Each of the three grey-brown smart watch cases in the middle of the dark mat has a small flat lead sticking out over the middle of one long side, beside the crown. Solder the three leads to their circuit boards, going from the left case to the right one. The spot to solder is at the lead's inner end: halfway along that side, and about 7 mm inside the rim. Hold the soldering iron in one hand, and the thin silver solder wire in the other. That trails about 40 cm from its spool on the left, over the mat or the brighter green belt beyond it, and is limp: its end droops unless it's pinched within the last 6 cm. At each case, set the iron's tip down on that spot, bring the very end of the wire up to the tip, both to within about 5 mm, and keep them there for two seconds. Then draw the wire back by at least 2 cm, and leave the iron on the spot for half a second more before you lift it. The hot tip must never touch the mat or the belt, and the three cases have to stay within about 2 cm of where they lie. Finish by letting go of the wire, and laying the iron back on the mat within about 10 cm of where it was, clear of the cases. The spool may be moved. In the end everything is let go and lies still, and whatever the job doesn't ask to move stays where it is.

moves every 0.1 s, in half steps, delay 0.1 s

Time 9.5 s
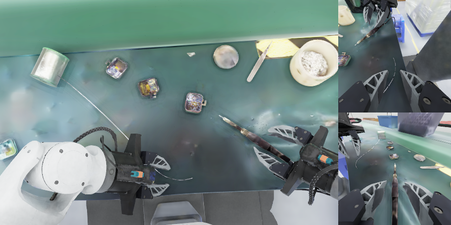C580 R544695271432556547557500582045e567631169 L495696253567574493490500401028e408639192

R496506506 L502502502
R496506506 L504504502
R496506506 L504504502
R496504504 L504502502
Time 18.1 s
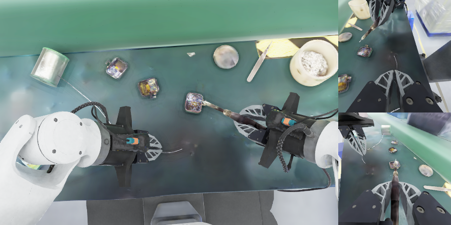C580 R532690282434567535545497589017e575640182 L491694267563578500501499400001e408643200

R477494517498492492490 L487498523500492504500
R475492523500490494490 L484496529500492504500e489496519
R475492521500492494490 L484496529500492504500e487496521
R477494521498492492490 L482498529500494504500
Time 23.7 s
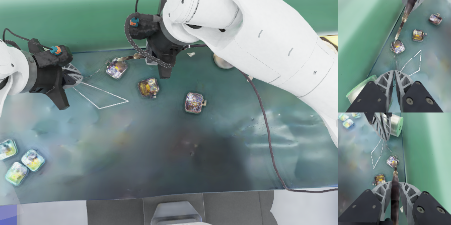C580 R486685314462593500501500600017e573636270 L448695306539590520545500411001e399638218

R498506500 L504502502
R496512498 L508504502
R496514496 L512504505
R496512496 L512504505
R498510496 L510502505
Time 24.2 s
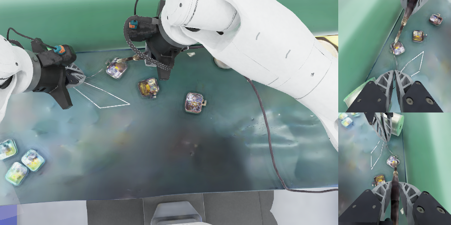C580 R486687314462593500501500600017e573637270 L450696307539590520545500411001e400638219

R498510496 L508502504
R498508498 L508502504
R498506500 L508502504
R500506500e504494504 L510502505
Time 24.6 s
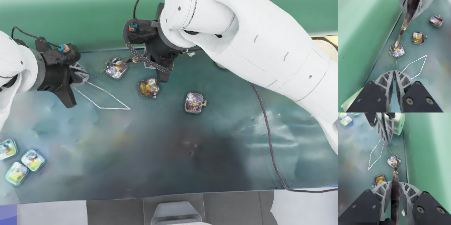C580 R485688313462593500501500600017e573638269 L452696307539590520545500411001e400639220

R500506500e504494504 L510502507
R504504502 L508502504
R502506500 L506502504
R500508500 L506504504
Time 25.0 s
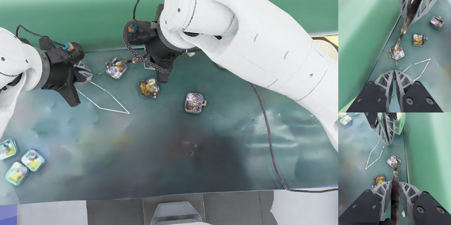C580 R485689313462593501501500600017e573637270 L453696308539590520545500411001e401640221

R500506500 L508504506
L508504506
L504502504
hold
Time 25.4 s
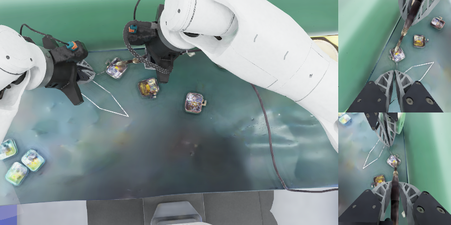C580 R485690313462593501501500600017e573637270 L455697309539590520545500411001e402640222

hold
hold
hold
hold
hold
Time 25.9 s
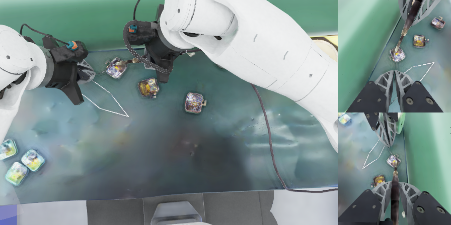C580 R485690313462593501501500600017e573637270 L455697309539590520545500411001e402640222

hold
hold
hold
hold
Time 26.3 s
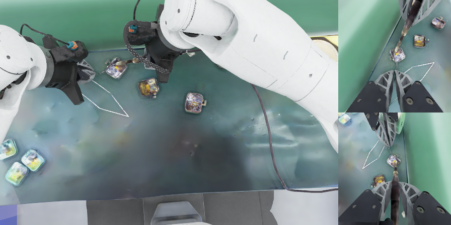C580 R485690313462593501501500600017e573637270 L455697309539590520545500411001e402640222

hold
hold
hold
hold
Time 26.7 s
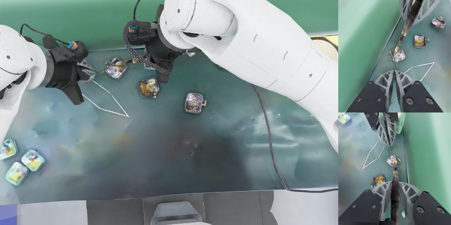C580 R485690313462593501501500600017e573637270 L455697309539590520545500411001e402640222

hold
hold
hold
hold
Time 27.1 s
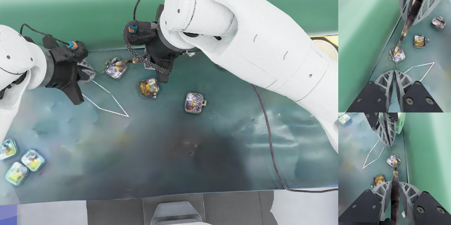C580 R485690313462593501501500600017e573637270 L455697309539590520545500411001e402640222

hold
hold
L494498496
L487496491
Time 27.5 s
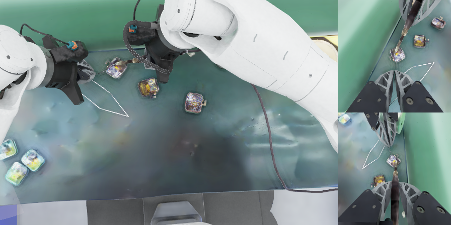C580 R485690313462593501501500600017e573637270 L455697309539590520545500411001e402640221

L477494489
L475492486
L483494491
L487496491
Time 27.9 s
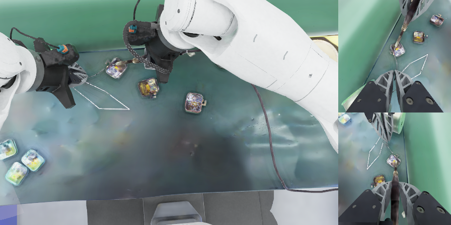C580 R485690313462593501501500600017e573637270 L450696307539590520546500411001e400638219

L487496491
L490496493
L498498496
hold
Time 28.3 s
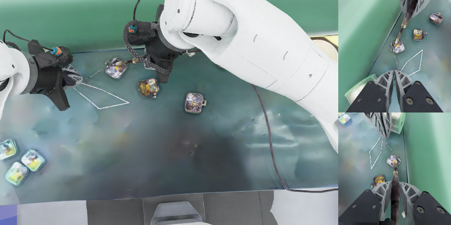C580 R485690313462593501501500600017e573637270 L448696306539590520546500411001e399637217

hold
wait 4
R506490494 L508498492
R511480491 L517498487
R515476491 L521498485
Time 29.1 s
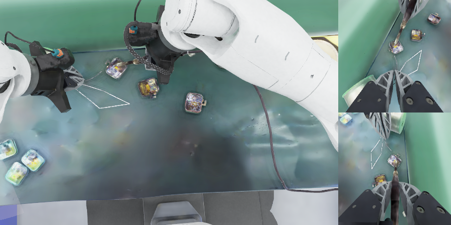C580 R486689312463593500501500600017e574637269 L450695305539590520545500411001e399637217

R512474495 L521498485
R516482493 L521500483
R521490489 L521502483
R525498485 L521504481
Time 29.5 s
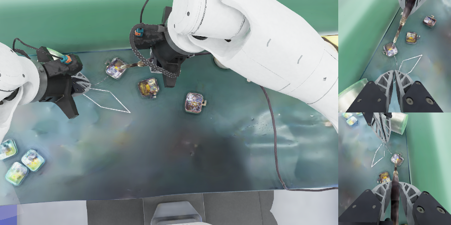C580 R489686310463593500501500600017e578636269 L453695302539590520545500411001e399638215

R525498485 L521502483
R525498485 L523502483
R514498493 L515502489e513512489
R515498491 L515502487e515512487
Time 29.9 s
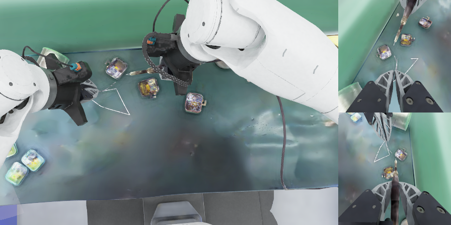C580 R493686306463593500501500600017e583636265 L457695298539590520545500411001e400639213

R519496489 L517500487
R521498487e527490490 L519500485
R519498489e525490491 L517502487
R521498491 L517502487
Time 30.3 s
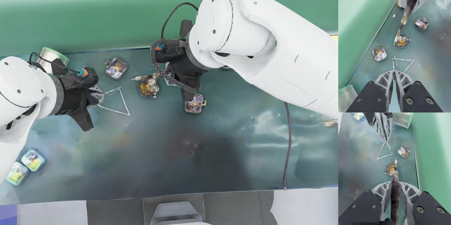C580 R497686303462593500501500600017e586635263 L460695296539590520545500411001e402640211

R517498491 L515502489
R512498495 L513502491
R510498495 L510502493e517512489
R510500497 L510500493e519514489
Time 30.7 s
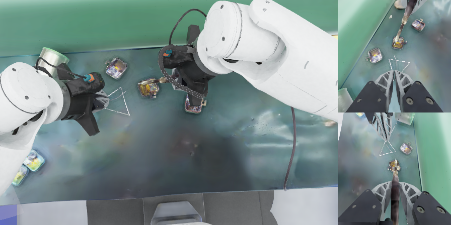C580 R500686301463593500501500600017e589635261 L463696294539590520545500411001e403641210

R510500497 L512498493
R510500497 L508500494
R508500496 L508502494
R508500498 L508502494
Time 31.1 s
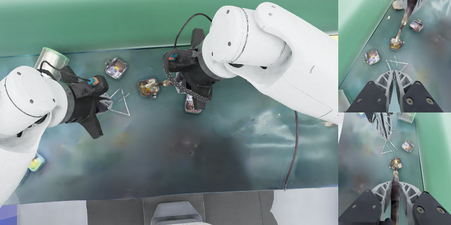C580 R502687300463593500501500600017e591634259 L465695292539590520545500411001e405643208

R508500498 L508500494
R508500498 L506500494
R506498496 L506502494e515510489
R506498498 L508502494e517510489
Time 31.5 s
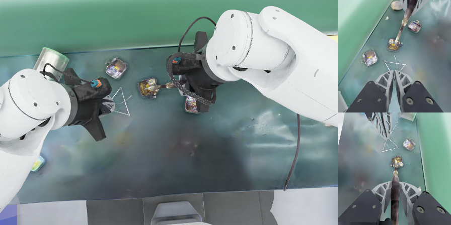C580 R503688299463593500501500600017e593634258 L466695291539590520545500411001e406643208

R508500498 L510500495
R508500498 L506500494
R508500498 L506500492
R508498498 L508500494
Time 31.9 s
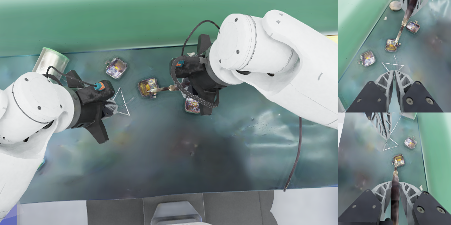C580 R505688298463593500501500600017e594634256 L467695290539590520545500411001e408644206

R506498498 L506502496
L504502498
R500498504 Le508506494
R500496504 Le508506494
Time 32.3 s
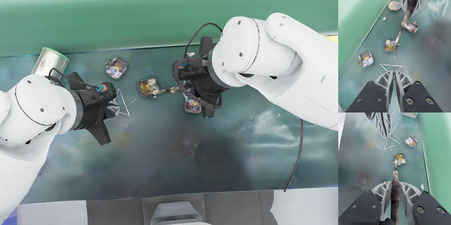C580 R505689297463593500501501600017e595634255 L468696289539590520545500411001e408644206

R500496504
R500498504
hold
hold
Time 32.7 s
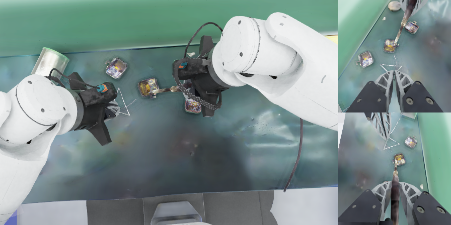C580 R505688297462593500501500600017e595634255 L468696289539590520545500411001e409645206

hold
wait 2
R502502500 L506500502
R502506500 L510502507
R502508500 L512502507
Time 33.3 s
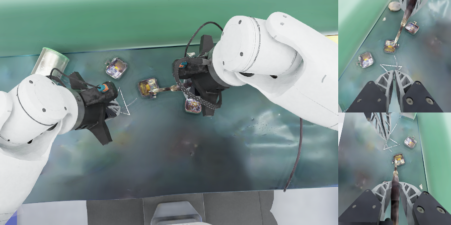C580 R505688297462593501501500600017e595634255 L469696290539590520545500411001e410645206

R502508500 L512504507
R502506500 L510504505
R500506498 L508502502
R500504498 L506502504
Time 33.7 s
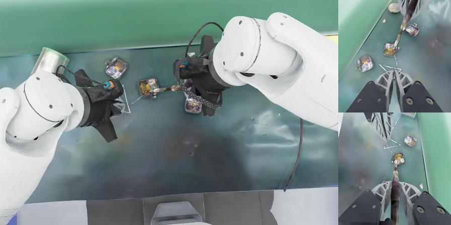C580 R506689298463593501501500600017e595634255 L471696291539590520545500411001e411647208

R500504498 L508504504e514510501
L508504504e516510501
R500504498 L510502505
R500504498e494510494 L508502504
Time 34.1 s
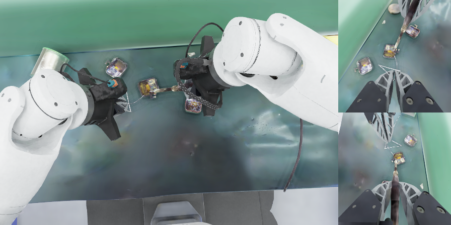C580 R506690298463593501501500600017e595635255 L473696292539590520545500411001e413648209

Re492510494 L506502502
L506504502
L506504504
L506504502
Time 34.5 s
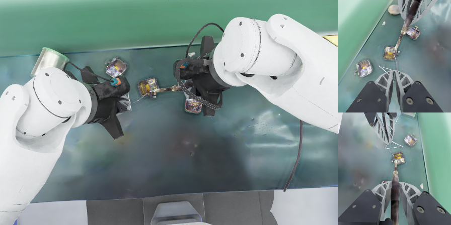C580 R506690298462593501501500600017e594636254 L474696293539590520545500411001e414649210

L506504502
L506504504
L504502504
hold
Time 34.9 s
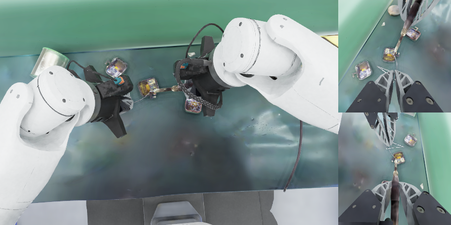C580 R506690298462593501501500600017e594636254 L475697293539590520545500411001e414649211

hold
hold
hold
hold
hold
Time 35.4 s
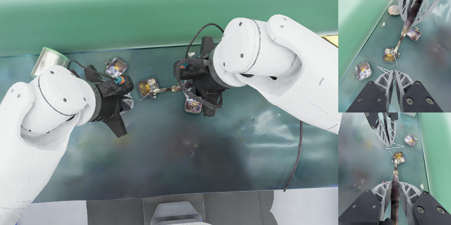C580 R506690298462593501501500600017e594636254 L476697293539590520545500411001e414649211

hold
hold
hold
hold
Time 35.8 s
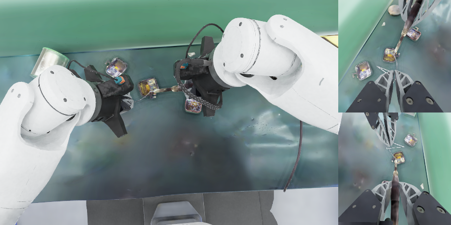C580 R506690298462593501501500600017e594636254 L476697293539590520545500411001e414649211

hold
hold
hold
hold
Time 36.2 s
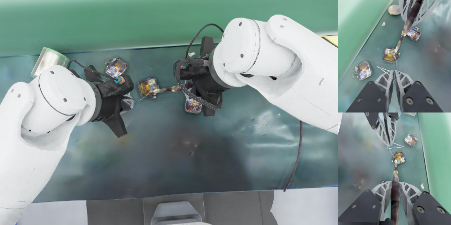C580 R506690298462593501501500600017e594636254 L476697293539590520545500411001e414649211

hold
hold
hold
hold
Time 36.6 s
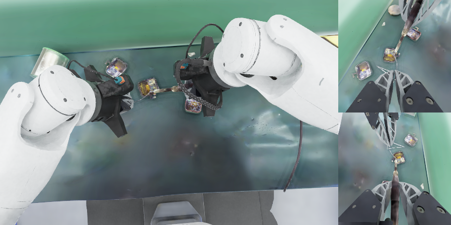C580 R506690298462593501501500600017e594636254 L476697293539590520545500411001e414649211

hold
hold
hold
L492498496
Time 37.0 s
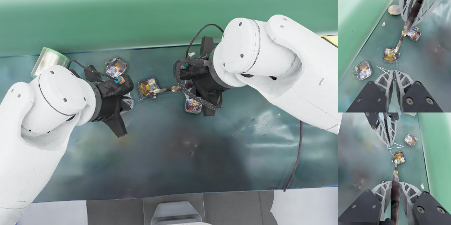C580 R506690298462593501501500600017e594636254 L476697293539590520545500411001e414649211

L485496491
L477494489
L475494486
L483496489
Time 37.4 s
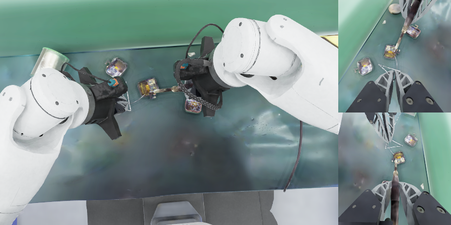C580 R506690298462593501501500600017e594636254 L472696292539590520545500411001e413648209

L487496491
L487496491
L490498493
L498498496
